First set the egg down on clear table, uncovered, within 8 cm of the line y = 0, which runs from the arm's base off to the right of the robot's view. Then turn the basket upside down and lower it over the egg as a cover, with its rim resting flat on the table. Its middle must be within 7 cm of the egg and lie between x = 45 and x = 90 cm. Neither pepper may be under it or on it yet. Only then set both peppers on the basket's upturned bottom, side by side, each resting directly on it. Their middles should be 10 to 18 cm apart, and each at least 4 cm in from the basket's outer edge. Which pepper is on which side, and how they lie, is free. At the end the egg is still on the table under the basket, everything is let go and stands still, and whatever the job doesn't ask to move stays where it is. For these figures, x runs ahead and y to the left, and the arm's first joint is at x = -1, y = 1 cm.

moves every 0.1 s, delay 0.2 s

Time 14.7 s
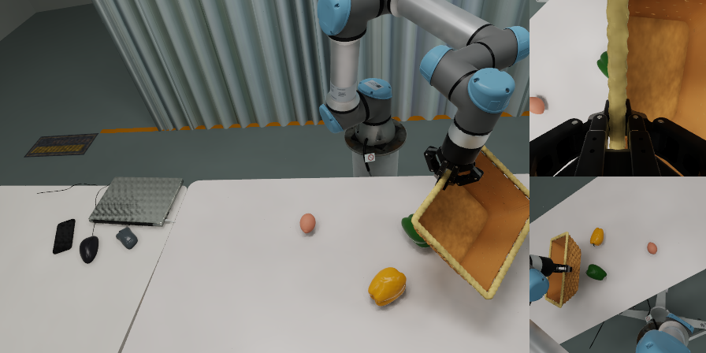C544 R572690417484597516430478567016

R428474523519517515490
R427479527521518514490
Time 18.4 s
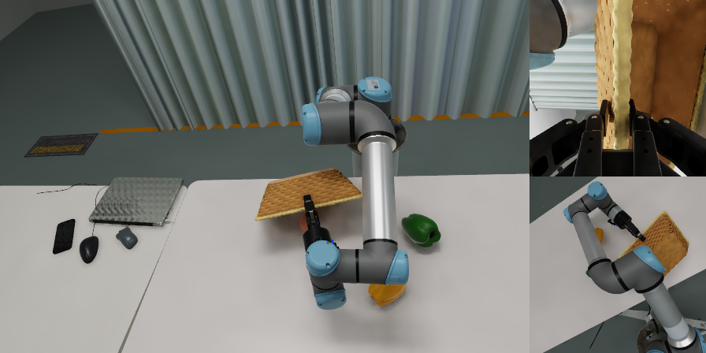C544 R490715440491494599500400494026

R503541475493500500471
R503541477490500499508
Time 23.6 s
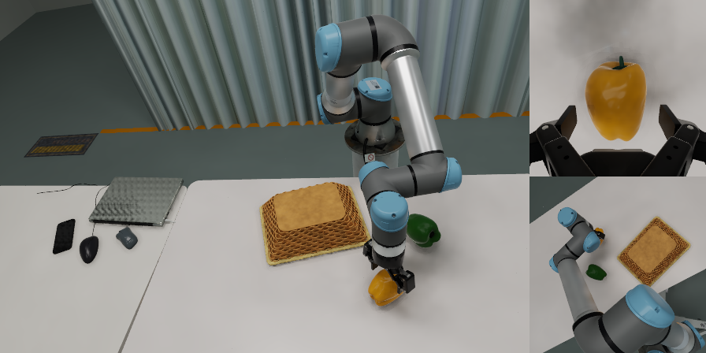C544 R536745383500600500445500583089

R500516500
R500507500500500500460
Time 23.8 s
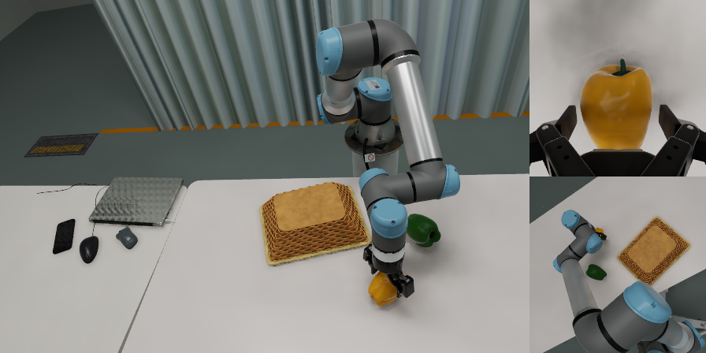C544 R536750384500600500445500583089

R500503500500500500460
R500500500500500500460
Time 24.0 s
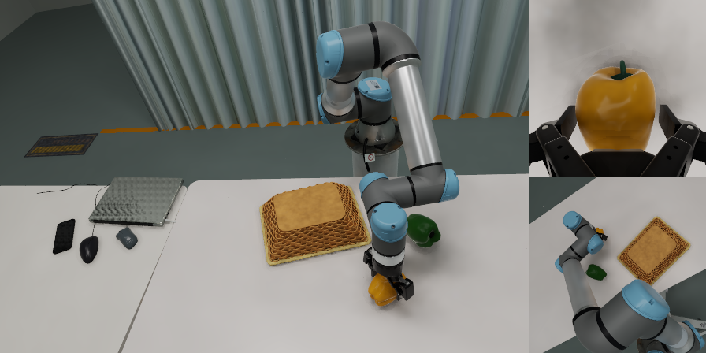C544 R535753384500600500445500583088

R500500500500500500460
R500500501500500500460
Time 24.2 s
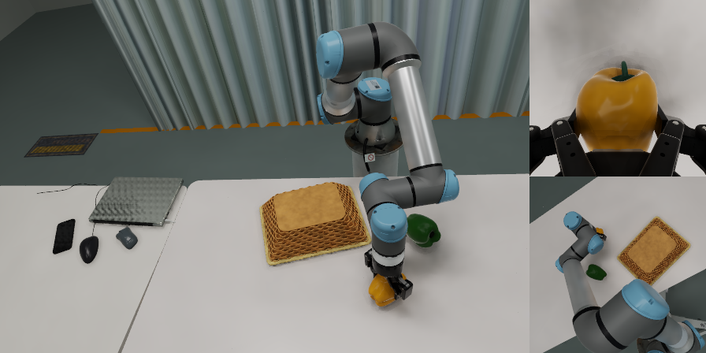C544 R536753384500600500445500583072

R500500500500500500460
R500500501500500500460
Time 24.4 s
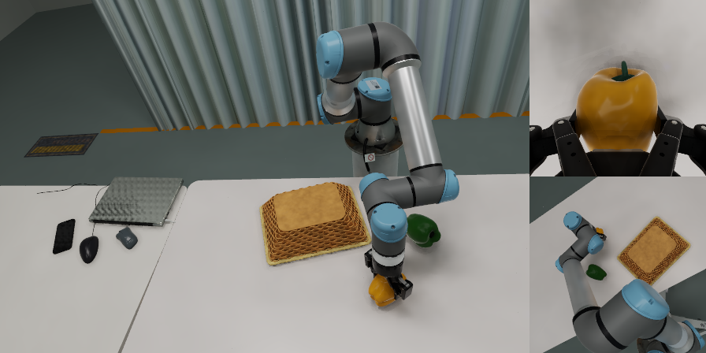C544 R536753383500600500445500583071

hold
R500493501
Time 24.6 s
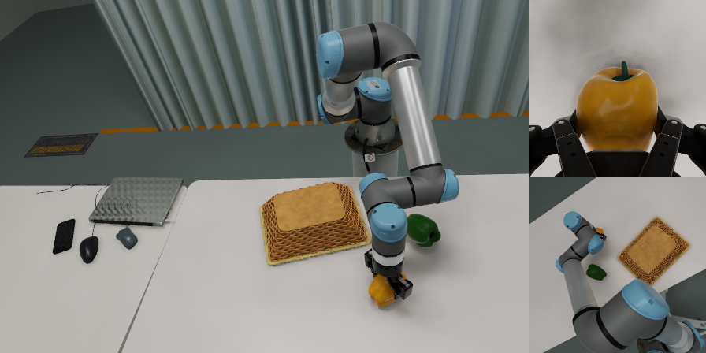C544 R536753383500600500445500583071

R499486501
R497467503500497500490
R495451503500494500490
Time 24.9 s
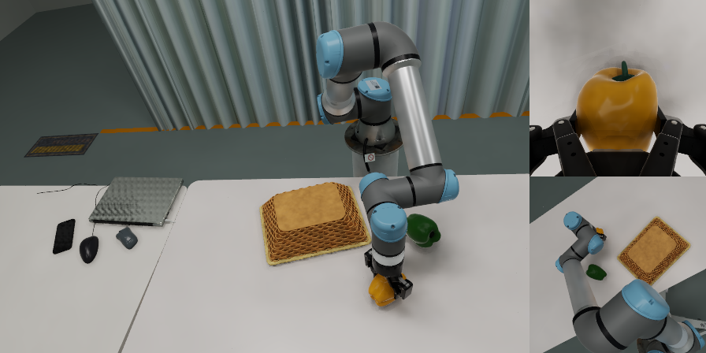C544 R535753384500600500445500583071

R489435510500488500490
R483430515500484500490
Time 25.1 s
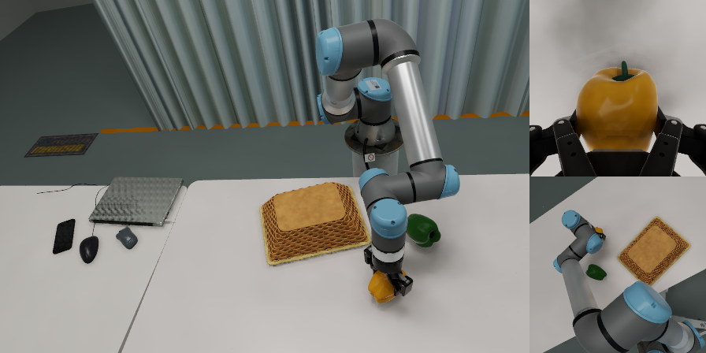C544 R535747384500600501443500582071

R469440530499479500490
R459452540499477500490
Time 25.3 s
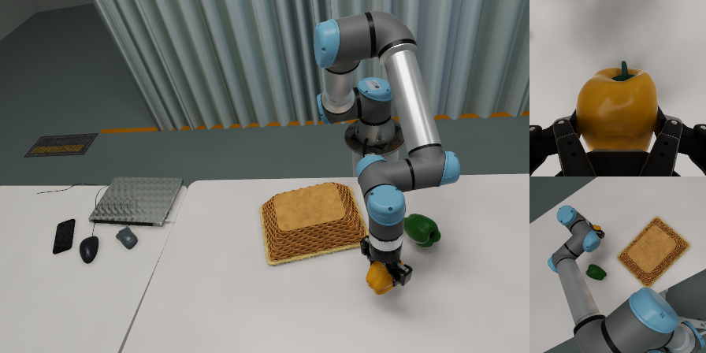C544 R533736386500600501437499578071

R448472552499474500490
R446481554500473500490
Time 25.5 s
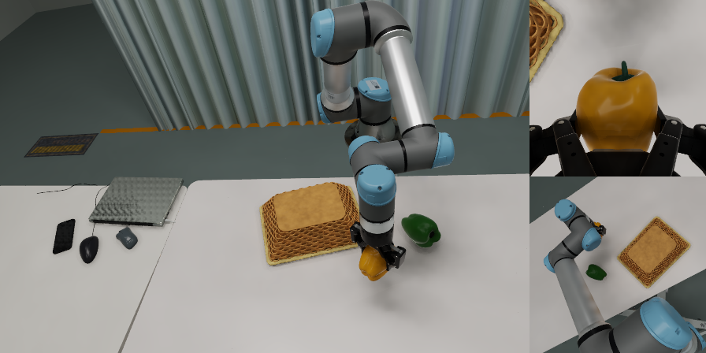C544 R528725392500600501427500568071

R443493556500471500490
R444495556500471500490
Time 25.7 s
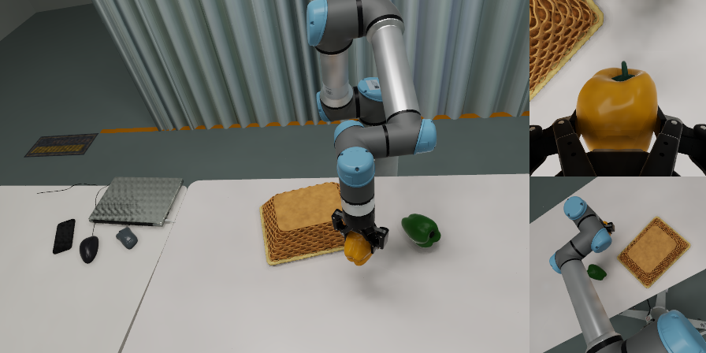C544 R519721401500600501417500555071

R443498557499472500490
R443498557499473500490
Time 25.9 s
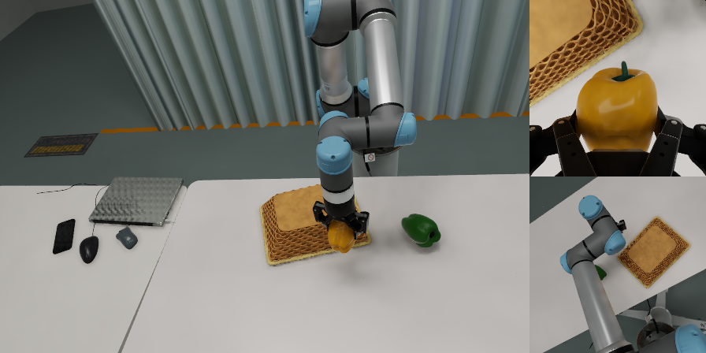C544 R509720411500600501408500539071

R443501557499475500490
R443502556500476500490
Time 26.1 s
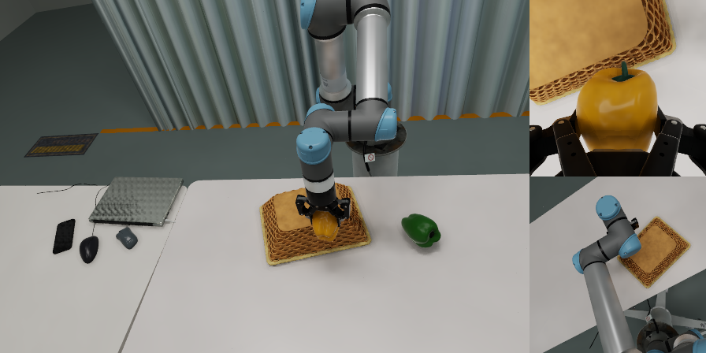C544 R498720421500600501403500523071

R449504551500481500490
R455504544500484500490
